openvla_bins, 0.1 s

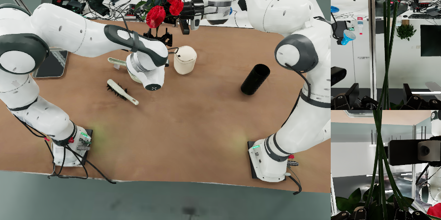R -49 -447 869, -98 15 -10, 18 88 -44, 38. L -34 -405 943, 4 -89 46, -100 -4 0, 72. Camera 1030, 1 -45 -89

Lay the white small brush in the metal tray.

128 128 128 128 128 128 0 128 138 123 128 128 128 216
